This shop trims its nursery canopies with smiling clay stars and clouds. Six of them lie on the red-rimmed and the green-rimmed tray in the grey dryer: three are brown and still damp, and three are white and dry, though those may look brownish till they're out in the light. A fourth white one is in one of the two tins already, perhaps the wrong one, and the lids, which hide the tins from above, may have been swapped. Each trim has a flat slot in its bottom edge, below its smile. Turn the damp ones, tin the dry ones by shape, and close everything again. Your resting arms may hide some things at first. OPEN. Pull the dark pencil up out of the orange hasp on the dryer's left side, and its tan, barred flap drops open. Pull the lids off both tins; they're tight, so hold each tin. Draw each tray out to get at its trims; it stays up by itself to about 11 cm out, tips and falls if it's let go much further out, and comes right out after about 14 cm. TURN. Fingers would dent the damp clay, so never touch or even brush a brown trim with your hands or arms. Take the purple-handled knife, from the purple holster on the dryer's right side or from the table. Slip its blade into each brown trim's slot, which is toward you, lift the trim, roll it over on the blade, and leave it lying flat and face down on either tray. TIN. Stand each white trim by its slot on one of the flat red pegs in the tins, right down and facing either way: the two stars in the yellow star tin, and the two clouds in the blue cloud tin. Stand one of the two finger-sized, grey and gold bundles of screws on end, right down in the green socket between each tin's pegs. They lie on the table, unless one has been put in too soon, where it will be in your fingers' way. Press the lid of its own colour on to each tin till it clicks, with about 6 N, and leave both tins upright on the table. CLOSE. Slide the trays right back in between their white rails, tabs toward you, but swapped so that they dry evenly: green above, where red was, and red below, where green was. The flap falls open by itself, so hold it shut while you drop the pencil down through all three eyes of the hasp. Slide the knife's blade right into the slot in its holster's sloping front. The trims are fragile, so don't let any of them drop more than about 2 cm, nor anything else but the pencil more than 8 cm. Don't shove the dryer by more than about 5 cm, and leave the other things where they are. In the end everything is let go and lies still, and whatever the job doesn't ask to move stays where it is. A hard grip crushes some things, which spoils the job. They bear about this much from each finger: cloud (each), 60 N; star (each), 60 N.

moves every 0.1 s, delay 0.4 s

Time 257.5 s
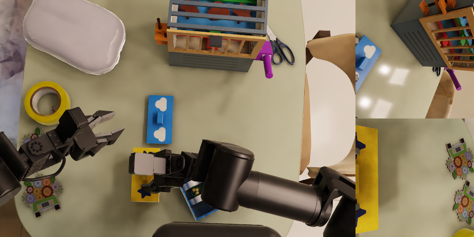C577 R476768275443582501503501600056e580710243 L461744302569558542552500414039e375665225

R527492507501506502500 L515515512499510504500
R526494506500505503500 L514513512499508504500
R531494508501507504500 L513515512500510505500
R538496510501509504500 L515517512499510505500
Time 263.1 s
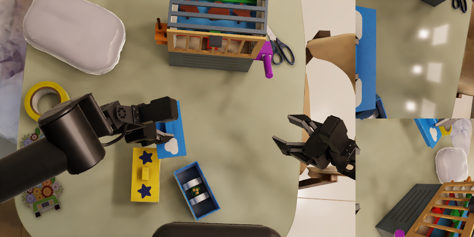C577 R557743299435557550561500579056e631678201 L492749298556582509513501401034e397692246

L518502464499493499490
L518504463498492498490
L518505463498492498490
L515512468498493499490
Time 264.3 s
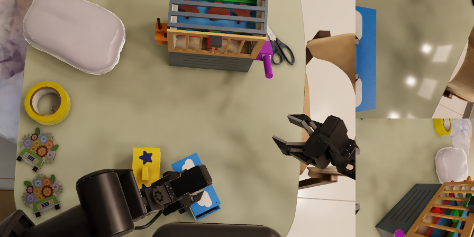C577 R557743299435557550561500579056e631678201 L507756267552582525541501409034e410714222

L499509497
L499509497
L499508497500499500490
L499504498e496497504
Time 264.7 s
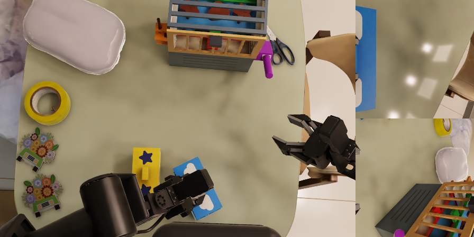C577 R557743299435557550561500579056e631678201 L508760265553581525542500409034e410714220

L499502498e497497505
L498501502
hold
hold
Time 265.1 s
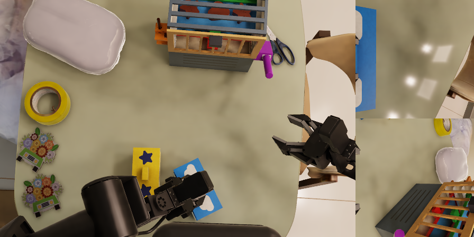C577 R557743299435557550561500579056e631678201 L509762264553581525542500409034e409713220

hold
hold
hold
hold
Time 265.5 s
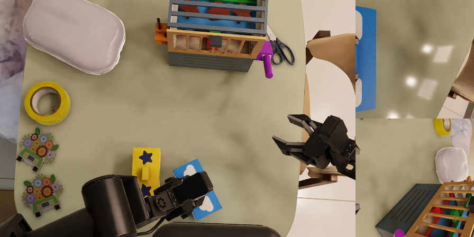C577 R557743299435557550561500579056e631678201 L508763264552581525543501410034e408713221

hold
L500503500500500507490
L500506500501500514490
L508500501501500507490
L508500500
L504501500
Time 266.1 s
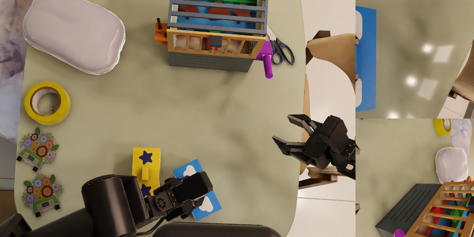C577 R557743299435557550561500579056e631678201 L507764264550583525543502410034e409713221

L505500499
L502501499500500497490e487493507
L499503500500500493490e473485508
L494506502500500494490
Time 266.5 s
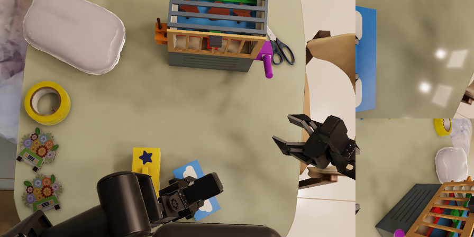C577 R557743299435557550561500579056e631678201 L508765264543587526542506410034e416717223

L494507499499501496490
L497504499
L497503499
L499502499
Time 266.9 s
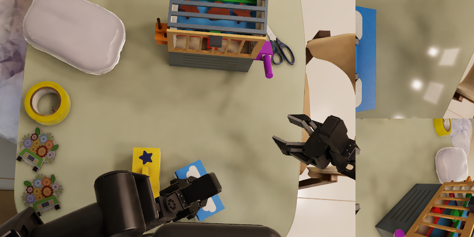C577 R557743299435557550561500579056e631678201 L510765264549583526543503410034e412714224

hold
hold
hold
hold
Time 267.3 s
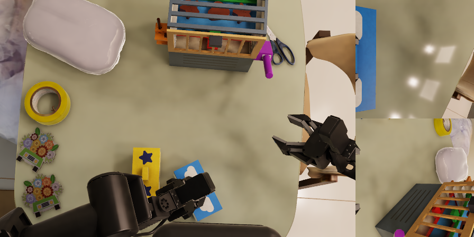C577 R557743299435557550561500579056e631678201 L509766264551582525543501410034e408712224

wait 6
L499505500
L499508500
L498506499
L500503501
L499505501
L498505500
L498505500
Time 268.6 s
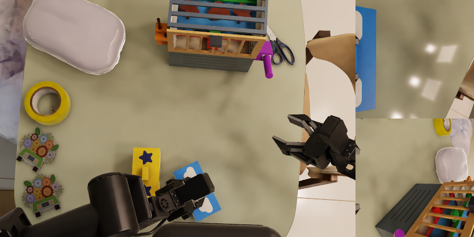C577 R557743299435557550561500579056e631678201 L508768264551582525542501409034e407711224

L497505499
L497503499
L497502499
L497502499500499501523
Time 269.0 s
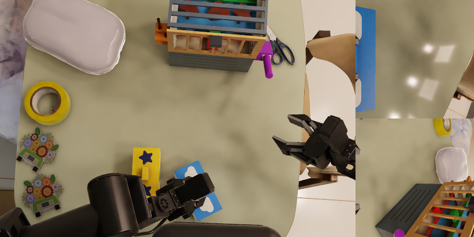C577 R557743299435557550561500579056e631678201 L509768264552582525542501409034e407711224

L497502499500499501523
L498501500500500501520
L500499501500500500506
L500498502
L500499501
hold
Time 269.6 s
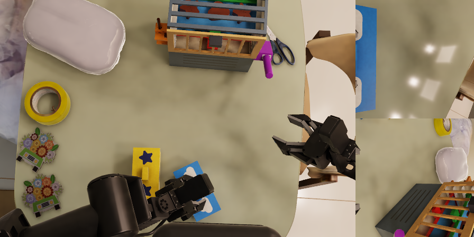C577 R557743299435557550561500579056e631678201 L508769264551582525543501410052e407711224

hold
hold
hold
hold
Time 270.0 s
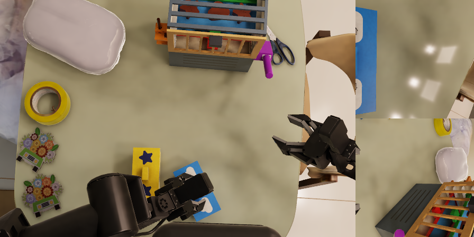C577 R557743299435557550561500579056e631678201 L508769264551582525543501410055e407711224

L494483497
L488467494
L481468505502499498500
L476478515503498496500
L471488522503498497500
L470491524503498496500
L471492525503497496500
L468494525503497497500
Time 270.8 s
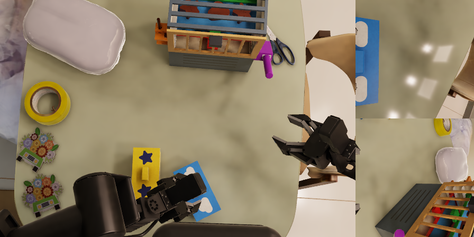C577 R557743299435557550561500579056e631678201 L503758264553581526543500410055e402708223

L470494524503498496500
L469495524503497497500
L468495524503497497500
L470494524502498496500
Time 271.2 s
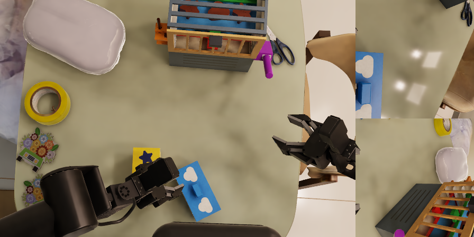C577 R557743299435557550561500579056e631678201 L493753274559575530545501411055e390696222

L469495524502497496500
L469494524503497496500
L469495523502498497500
L472496521502498497500
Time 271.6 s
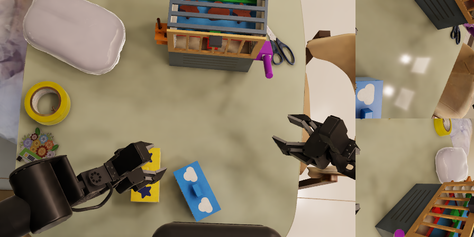C577 R557743299435557550561500579056e631678201 L483749283563569535548501412055e382684220

L481497515502498498500
L484499511501498499500
L486497511501499498500
L486498512501499498500
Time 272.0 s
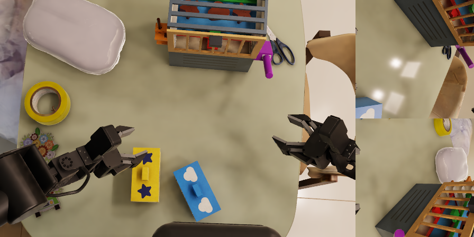C577 R557743299435557550561500579056e631678201 L472746293567563539550500414055e377674220

L488499509
L490499507501499499500
L492498507
L493500505500499499500
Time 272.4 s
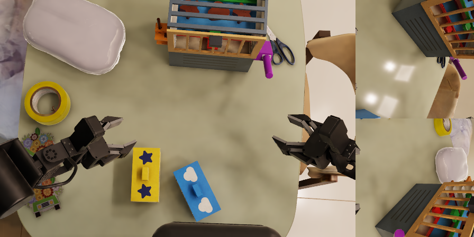C577 R557743299435557550561500579056e631678201 L466744298568560542552500414055e376670220

L493499506
L493499506500499499500
L493499506
L496500503
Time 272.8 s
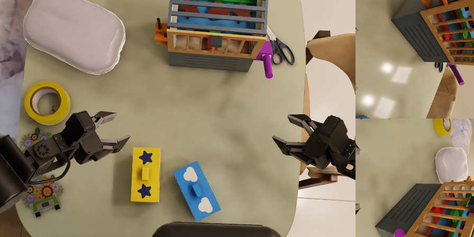C577 R557743299435557550561500579056e631678201 L463743300569558543553500415055e375669220

L498501501
hold
hold
hold
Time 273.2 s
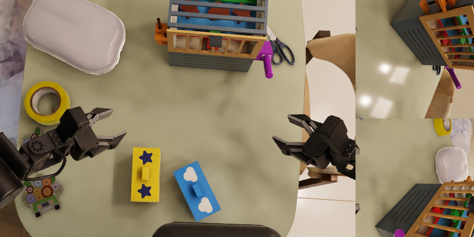C577 R557743299435557550561500579056e631678201 L461743302570557543553500415055e375668220

hold
hold
hold
hold
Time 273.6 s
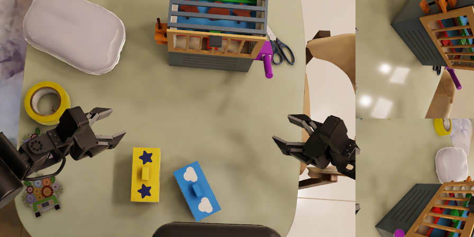C577 R557743299435557550561500579056e631678201 L461743302570557543553500415055e375668220

hold
hold
hold
hold
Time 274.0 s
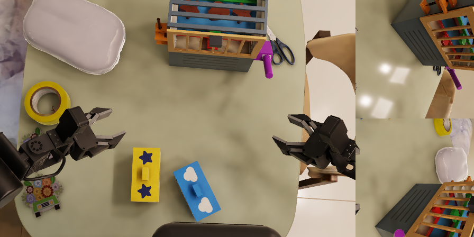C577 R557743299435557550561500579056e631678201 L461743302569557543553500415055e375668220

hold
hold
hold
hold
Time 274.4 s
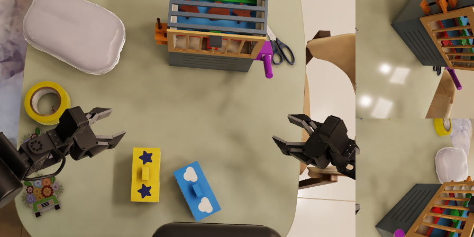C577 R557743299435557550561500579056e631678201 L461743303569557543553500415055e375668220

done
